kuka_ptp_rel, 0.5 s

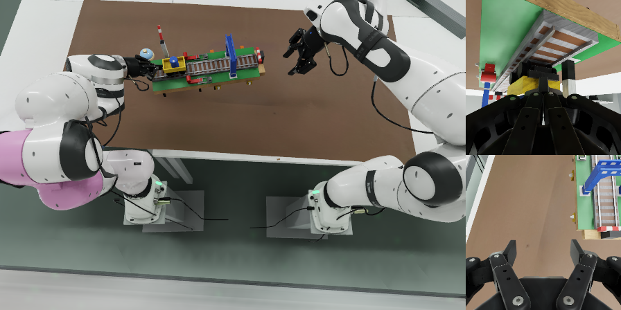R joints 24 -24 -5 -130 28 111 -91, 388 -154 275, -9 47 -88, 97 22 1, 70. L joints 1 -27 -1 -160 -79 140 -65, 450 344 134, 51 -59 -63, 76 65 -1, 0. Camera -195 18 1042, 30 1 -95, 5 -100 1

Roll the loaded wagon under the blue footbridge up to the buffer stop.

R: GRIP(69.8)
L: PTP_REL {A1 -3.47, A2 1.63, A3 -4.16, A4 1.32, A5 -5.75, A6 4.18, A7 -0.57}
L: GRIP(0.0)
